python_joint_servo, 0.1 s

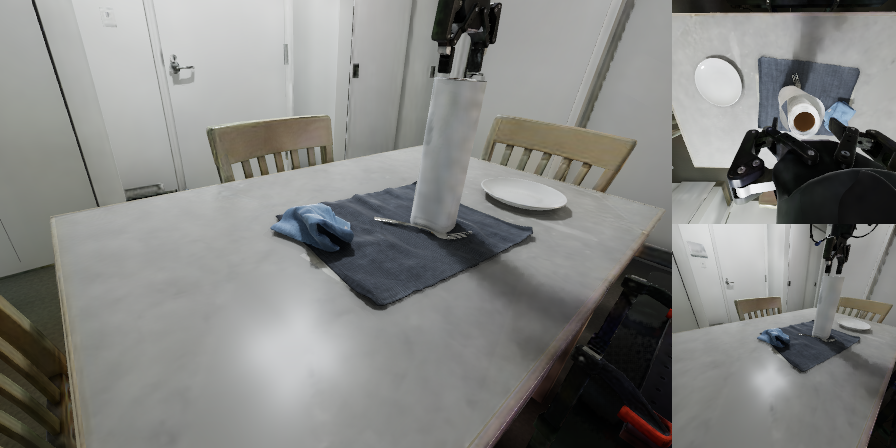R joints 24 -3 -27 -125 -3 121 -3, 520 -35 292, -2 -3 -100, 0 100 -3, 88. Camera 188 516 310, 67 -58 -46, -64 -77 5
arm.servo_j([0.412, -0.055, -0.464, -2.176, -0.052, 2.113, -0.054])
arm.gripper.move(0.088)

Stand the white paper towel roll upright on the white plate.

arm.servo_j([0.408, -0.036, -0.470, -2.214, -0.016, 2.187, -0.081])
